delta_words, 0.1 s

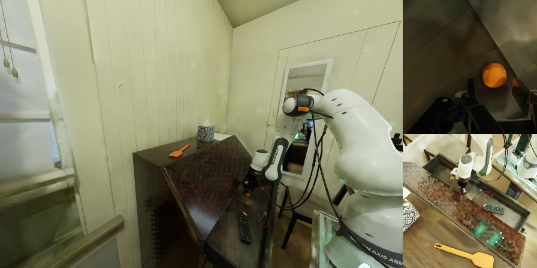R 391 584 765, -7 99 14, -94 -2 -33, 48. Camera 642, 1 19 98, 100 -4 0

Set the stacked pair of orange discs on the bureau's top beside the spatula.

R left 2 down 7 tipaway 0 open 1
